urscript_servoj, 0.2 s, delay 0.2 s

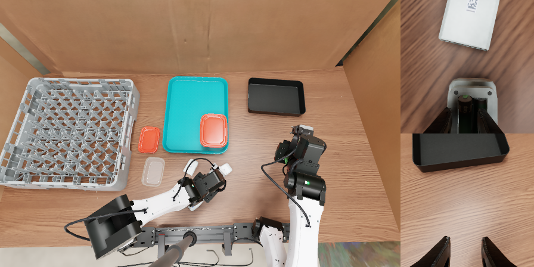R joints -16 57 54 -44 -1 0, 286 -341 234, 68 -22 -70, -29 -96 2, 21. L joints -62 99 53 -22 -8 -14, 189 -64 37, 27 -26 -93, -73 -69 -2, 22. Camera 54 -33 945, 37 0 -93, -4 -100 -1
servoj([-0.2712, 0.9963, 0.9466, -0.7674, -0.0125, 0.0030]) # right
rq_move(198) # right
servoj([-1.0900, 1.7303, 0.9209, -0.3759, -0.1435, -0.2484]) # left
rq_move(196) # left

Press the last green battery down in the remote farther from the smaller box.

rq_move(195) # right
servoj([-1.0658, 1.7594, 1.1358, -0.6307, -0.1088, -0.2444]) # left
rq_move(199) # left
